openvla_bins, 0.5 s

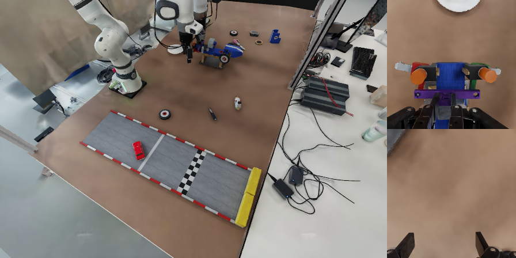R -38 -430 1062, 2 55 83, 30 79 -53, 88. L 52 -649 1283, 6 44 90, 39 -84 39, 20. Camera 869, -2 -56 -83

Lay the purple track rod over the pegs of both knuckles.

128 128 128 128 128 128 254 128 127 128 125 127 128 0
